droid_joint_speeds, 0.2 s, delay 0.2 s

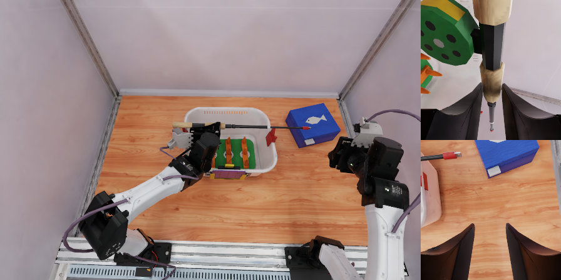R joints -13 55 65 -45 -10 -2, 277 -340 271, 82 -2 -57, -7 -100 -7, 39. L joints -44 85 60 2 -39 -103, 390 52 248, 95 -2 -31, 31 -5 95, 23. Camera -89 48 970, 51 3 -86, 3 -100 -1

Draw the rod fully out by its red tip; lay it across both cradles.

[0.00, -0.02, -0.02, 0.00, 0.02, -0.04, 0.53, 0.00, 0.00, 0.01, -0.01, 0.00, 0.00, 1.00]
